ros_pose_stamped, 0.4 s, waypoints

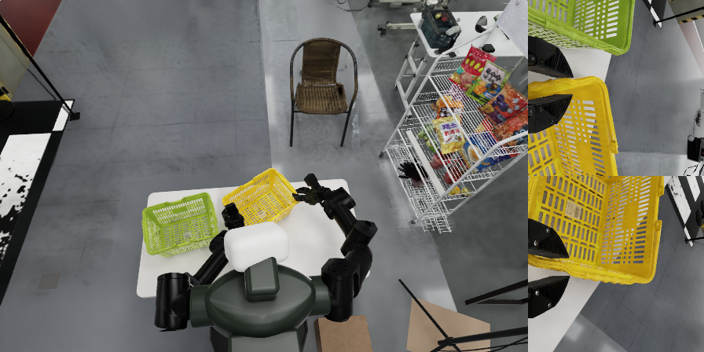R 616 -229 183, 51 50 -70, 70 -71 -1, 23. L 537 127 186, 77 27 -58, 33 -94 0, 22. Camera -165 -18 1638, 53 -3 -85, -6 -100 0
right_pose: {position: {x: 0.6161, y: -0.2292, z: 0.1826}, orientation: {x: -0.855, y: -0.348, z: -0.356, w: 0.148}}
right_gripper: {position: 0.0228}
left_pose: {position: {x: 0.5367, y: 0.1272, z: 0.1856}, orientation: {x: -0.877, y: -0.151, z: -0.450, w: 0.075}}
left_gripper: {position: 0.0217}

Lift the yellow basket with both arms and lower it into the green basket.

right_pose: {position: {x: 0.6161, y: -0.2292, z: 0.2826}, orientation: {x: -0.851, y: -0.350, z: -0.362, w: 0.149}}
right_gripper: {position: 0.0000}
left_pose: {position: {x: 0.5367, y: 0.1272, z: 0.2856}, orientation: {x: -0.875, y: -0.143, z: -0.457, w: 0.072}}
left_gripper: {position: 0.0000}
